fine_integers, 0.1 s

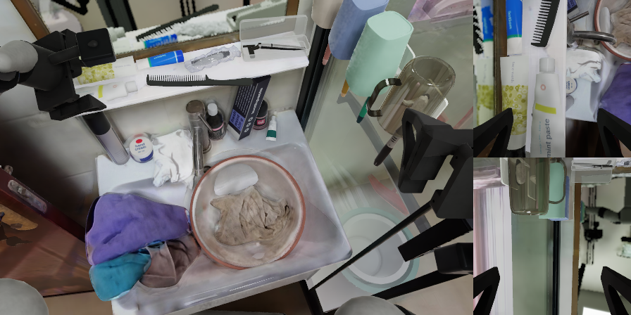R 277 -242 697, 93 2 -37, -3 100 -2, 90. L 457 217 523, 45 -29 -84, -88 -30 -37, 76. Camera 90 -44 954, 48 3 -88, 4 -100 -1
27687,-24182,69744,-352,19449,21,8972,45707,21661,52320,-23349,18251,-8571,7562

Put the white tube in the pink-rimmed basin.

27687,-24182,69744,-352,19449,21,8941,46758,21104,52022,-23792,18117,-7439,4862
